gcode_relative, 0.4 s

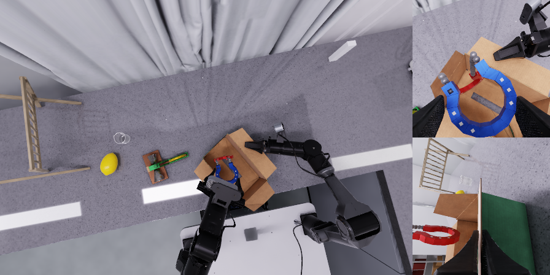R 428 -39 114, 29 92 -26, 19 -32 -93, 3. L 341 84 245, 55 -40 -73, -56 -83 3, 76. Camera 430 129 867, 8 -1 -100, -20 -98 0

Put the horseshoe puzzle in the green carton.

T1 G91 G1 X0.0 Y0.0 Z0.0 A0.0 B0.2 C0.0 S0.0
T2 G91 G1 X6.5 Y-9.9 Z1.0 A0.1 B0.0 C-0.2 S65.1
